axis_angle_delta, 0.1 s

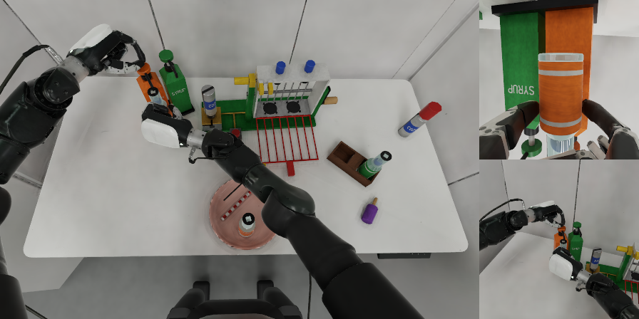R 570 196 116, 97 20 -16, -20 98 -1, 41, tips 4 118 185, 6 182 179, 0 118 110, -25 125 117, -49 124 113. L 640 225 216, 17 -63 -76, 93 -14 33, 0, tips 1 146 179, 3 157 179, 10 119 114, 34 124 118, 58 125 113. Camera 151 2 717, 40 -3 -92, -2 -100 3

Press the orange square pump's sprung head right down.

right position: 0.0 0.0 0.0; gripper: 0.0; thumb: 0.0 0.0 0.0; index: 0.0 -0.1 0.0
left position: -0.1 0.1 3.1; rotation: 0.05 0.82 -0.56 0.7; thumb: 0.0 0.0 0.0; index: 0.0 -0.1 0.0
